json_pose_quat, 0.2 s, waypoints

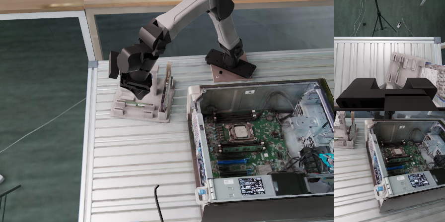R 394 -169 138, 23 -34 -91, -82 -57 0, 22. Camera 1035 308 1119, -51 -30 -80, -50 86 0
{"arm": {"position": [0.394, -0.169, 0.138], "rotation": [0.098, 0.867, -0.452, 0.186], "gripper": 0.022}}

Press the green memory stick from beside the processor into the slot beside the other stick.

{"arm": {"position": [0.378, -0.200, 0.112], "rotation": [0.113, 0.831, -0.517, 0.173]}}
